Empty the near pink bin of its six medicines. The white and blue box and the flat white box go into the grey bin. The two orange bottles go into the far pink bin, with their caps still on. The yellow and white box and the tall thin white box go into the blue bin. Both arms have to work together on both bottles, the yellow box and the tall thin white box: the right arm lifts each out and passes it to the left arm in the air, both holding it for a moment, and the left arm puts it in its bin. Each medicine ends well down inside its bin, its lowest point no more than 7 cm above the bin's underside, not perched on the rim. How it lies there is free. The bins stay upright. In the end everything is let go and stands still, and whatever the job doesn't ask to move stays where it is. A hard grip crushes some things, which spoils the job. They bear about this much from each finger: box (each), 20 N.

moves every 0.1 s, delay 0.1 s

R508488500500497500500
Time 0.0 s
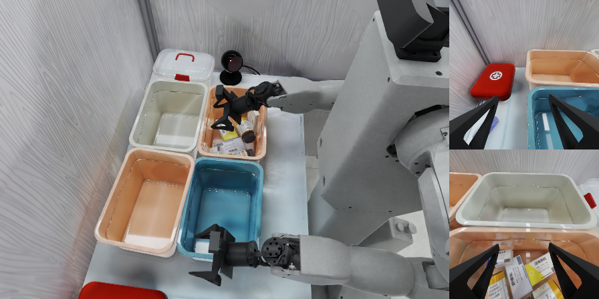C557 R493720426420559507509500600089e642712440 L482709304407537509510501599089e638714292

R517478502501493499500 L500499498
R519480505502487498494e512471559 L500499498
R518492508504482496494e508457582 L500500498
R516500509504478495493e503445594
R515500511505475495500e499433601
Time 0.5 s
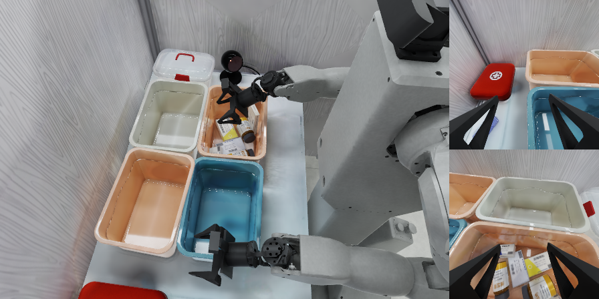C557 R498714426420560495494499600082e644705453 L482709304407537509510501599089e638714292

R515502511505471494494e492423605
R516503510505468493500e486413606
R516504511505465492495e478404606
R517505512506463490500e470396604
R517505511506461489494e462391601
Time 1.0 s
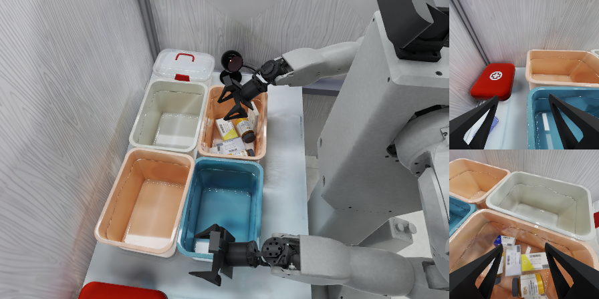C557 R501714428426563477468497595073e642687478 L482709304407537509510501599089e638714292

R517505511507459488500e454387595
R517504510508457487495e446385589
R516504510509455486500e439385582
R516503511510454485495e432387574
R516503511511453484500e431395564
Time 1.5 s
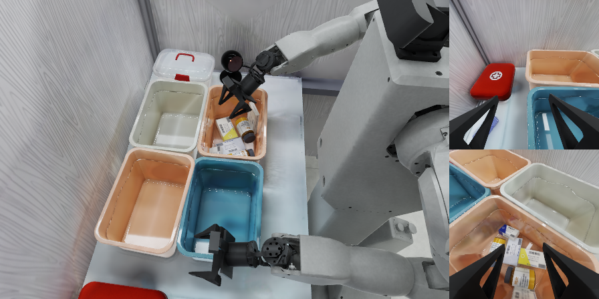C557 R504716428438569461445497583066e634670494 L482709304407537509510501599089e638714292

R515502512511457485495e434407553
R512499516511461486500e440420543
R510497519512465487500e448435532
R507495521511472490500e459452522
R508492522512473490500e466465515
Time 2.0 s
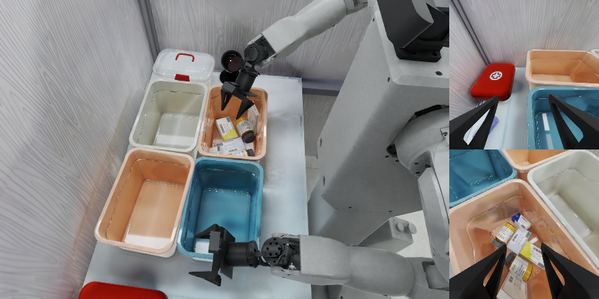C557 R508717427468579447416502554062e620653506 L482709304407537509510501599089e638714292

R508491521512474490500e471479509
R510489520512474491500e475485506
R513488519513473491500e477490504
R516486521514473491500e479490504
R517484522515473491500e481491503
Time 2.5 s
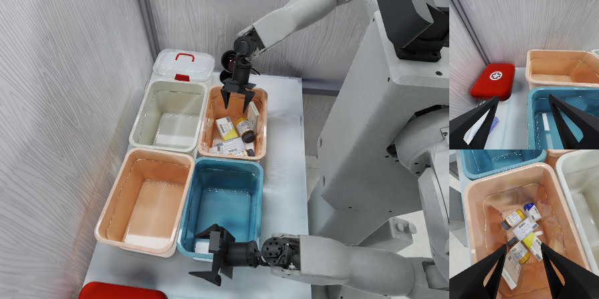C557 R514716431493587451404507526062e612648509 L482709304407537509510501599089e638714292

R518483523515473492500e483492503
R518483522515475493500e485493502
R510486517511483496500
R506488513508488498500
R507491509506490498500
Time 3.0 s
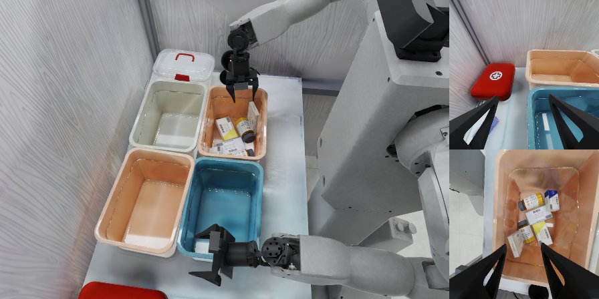C557 R520711437512593466401513499062e607647509 L482709304407537509510501599089e638714292

R508494507505492497500
R505495506504494498500
R503495505504495499500
R505496504503495499500
R506496503503495499500
